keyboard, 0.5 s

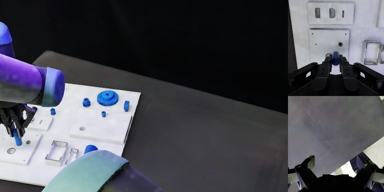R 316 601 571, -1 100 -1, 47 0 -88, 85. L -322 831 827, 0 100 0, 98 0 -19, 15. Camera 911, 0 66 76, 100 0 0

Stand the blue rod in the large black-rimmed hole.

L> f1 x15
